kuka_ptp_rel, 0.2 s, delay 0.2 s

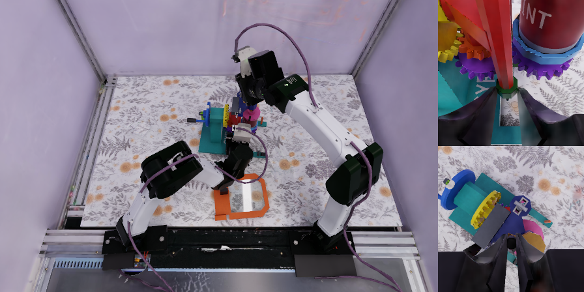R joints 32 100 103 -44 4 0, 405 -54 277, 68 36 -64, 50 -86 5, 12. L joints -63 125 59 46 -52 -11, 376 -38 70, 98 -8 -17, -9 -99 -5, 22. Camera -194 15 965, 51 2 -86, 1 -100 -1

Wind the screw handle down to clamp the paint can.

R: PTP_REL {A1 -0.76, A2 0.98, A3 1.20, A4 -0.29, A5 -0.73, A6 -0.38}
R: GRIP(0.0)
L: GRIP(0.0)
